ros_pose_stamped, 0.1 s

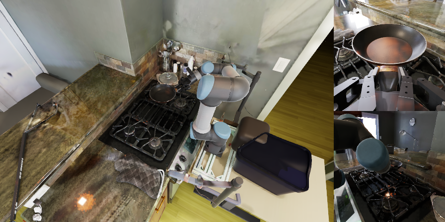R 409 -175 218, 56 65 -51, 75 -66 -1, 34. Camera 33 706 1072, 31 -57 -76, -88 -47 0
pose: {position: {x: 0.4087, y: -0.1746, z: 0.2177}, orientation: {x: -0.793, y: -0.356, z: -0.449, w: 0.208}}
gripper: {position: 0.0339}

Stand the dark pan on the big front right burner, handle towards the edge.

pose: {position: {x: 0.3243, y: -0.2042, z: 0.1961}, orientation: {x: -0.846, y: -0.187, z: -0.486, w: 0.109}}
gripper: {position: 0.0001}
